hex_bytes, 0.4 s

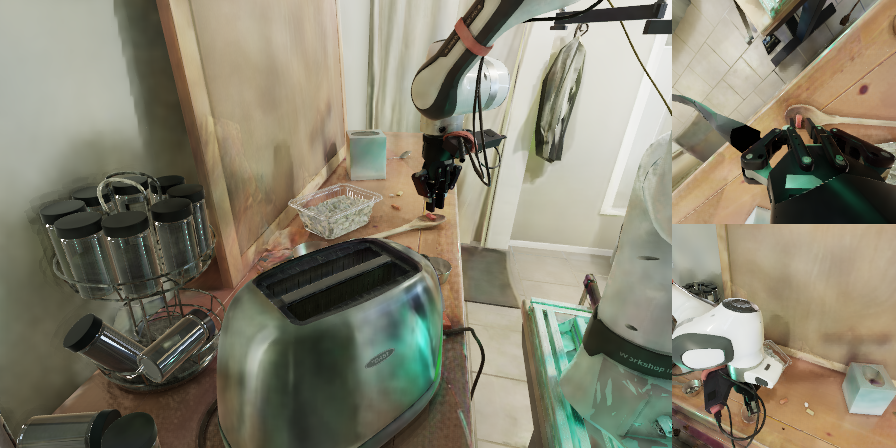R 225 357 844, 3 100 -1, -84 2 -55, 26. Camera 405, -1 43 90, 100 2 0

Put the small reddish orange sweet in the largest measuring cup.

7FB7FE8837FC7FC7ABB49
